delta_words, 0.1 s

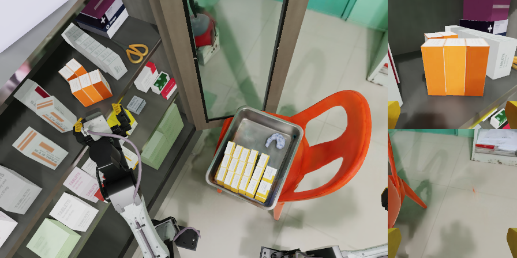R 548 952 169, 17 54 82, 97 3 -22, 94. L -357 722 370, -42 3 91, 91 0 42, 93. Camera 1251, -10 91 39, 99 11 0

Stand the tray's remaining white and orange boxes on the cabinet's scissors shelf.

R right 0 tipaway 0 L right 2 down 2 away 1 cw 1 open 1
